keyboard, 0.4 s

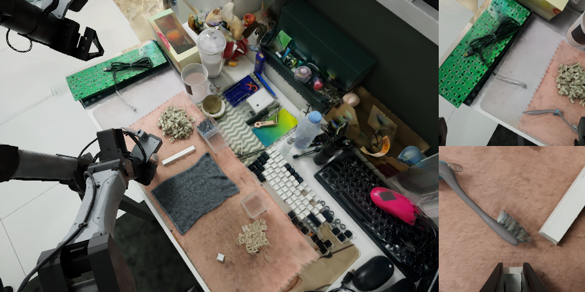R -214 759 240, 15 91 38, 90 3 -43, 15. L -322 477 445, 17 89 42, 92 1 -40, 98. Camera 785, 0 93 37, 100 0 0

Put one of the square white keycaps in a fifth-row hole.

R> a1 r35 w5 i4 j1 x3
